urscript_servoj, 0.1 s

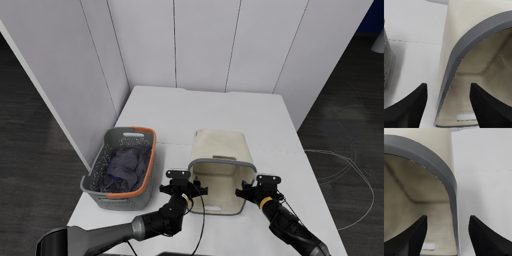R joints 34 66 -43 -52 27 72, 323 -187 267, 82 15 -56, 7 -98 -16, 53. L joints -59 86 -60 66 47 -102, 316 51 277, 84 -13 -52, -5 -99 16, 54. Camera -66 24 938, 70 3 -71, 8 -100 3
servoj([0.5918, 1.1506, -0.7581, -0.9086, 0.4761, 1.2629]) # right
rq_move(119) # right
servoj([-1.0317, 1.5016, -1.0495, 1.1482, 0.8225, -1.7841]) # left
rq_move(118) # left

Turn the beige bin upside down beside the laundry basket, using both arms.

servoj([0.3920, 1.0917, -0.9659, -0.0780, 0.5782, 0.4985]) # right
rq_move(45) # right
servoj([-0.9550, 1.3962, -1.1786, 0.8070, 0.7480, -1.5033]) # left
rq_move(44) # left
